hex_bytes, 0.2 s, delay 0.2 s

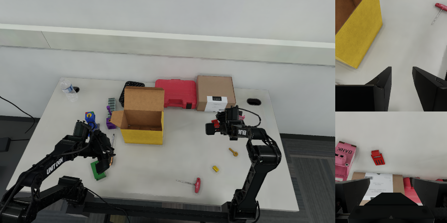R 300 965 535, -7 84 54, -100 -2 -9, 76. L -237 898 361, 59 77 23, 36 0 -93, 24. Camera 1136, 2 84 55, 100 -2 0

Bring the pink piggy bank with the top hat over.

8156A586687F8358CB0B9800800800800800800B0D
